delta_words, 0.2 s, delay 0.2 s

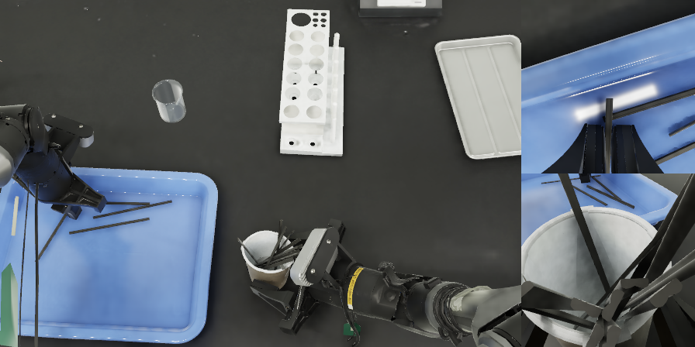R -14 818 307, -82 41 40, 45 2 89, 54. L -325 847 416, 0 100 1, 92 1 -40, 3. Camera 862, -3 87 48, 100 4 0

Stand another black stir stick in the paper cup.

R right 0 close 1 L right 1 up 16 near 2 tipaway 0 close 2
